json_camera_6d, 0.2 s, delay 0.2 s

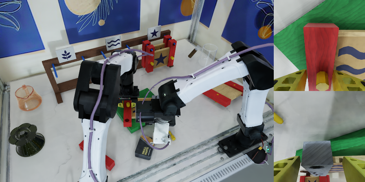R 87 116 795, -4 26 96, -100 -2 -4, 56. L -40 62 837, 1 71 70, 100 -2 1, 33. Camera 693, 0 -71 -70
{"right": {"position": [0.087, 0.116, 0.795], "rotation": [-0.009, 0.964, -0.265, -0.999, -0.020, -0.038], "gripper": 0.056}, "left": {"position": [-0.040, 0.062, 0.837], "rotation": [-0.024, -0.705, 0.709, 1.000, -0.024, 0.011], "gripper": 0.033}}

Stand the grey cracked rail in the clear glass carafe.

{"right": {"position": [0.092, 0.121, 0.801], "rotation": [0.030, 0.965, -0.260, -0.999, 0.022, -0.033], "gripper": 0.057}, "left": {"position": [-0.040, 0.062, 0.838], "rotation": [-0.024, -0.705, 0.709, 1.000, -0.024, 0.010], "gripper": 0.026}}
